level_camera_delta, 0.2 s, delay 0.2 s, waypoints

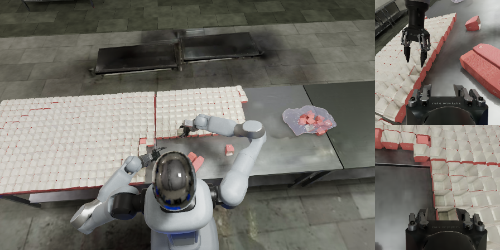R -67 1326 745, -53 82 22, 4 -23 97, 62. L -145 1296 579, 60 58 55, 43 34 -83, 49. Camera 1428, 0 85 52, 100 0 0

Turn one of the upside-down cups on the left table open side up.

R487477462511512519518 L438506488491508512499
